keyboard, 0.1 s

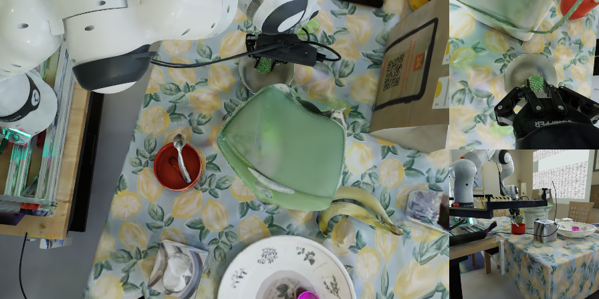R 100 1196 393, -20 93 -30, -98 -16 13, 37. Camera 1265, 0 99 14, 100 0 0

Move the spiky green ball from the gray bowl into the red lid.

> a17 r12 s3 e6 l1 x37
